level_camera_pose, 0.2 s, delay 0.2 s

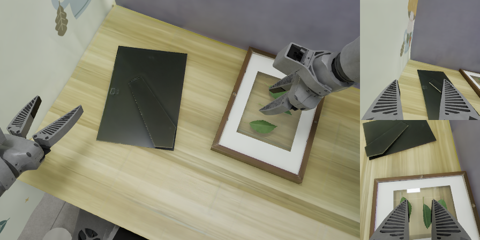R 227 740 337, -30 94 16, 46 -1 89, 56. L -281 678 293, 36 36 86, 93 -22 -30, 107. Camera 831, 0 93 36, 100 0 0
R557685334470594516546499589056 L430669323536536586593478470107

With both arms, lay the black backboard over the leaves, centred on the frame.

R541685337470593522557499582061 L431671320538532587592495462099
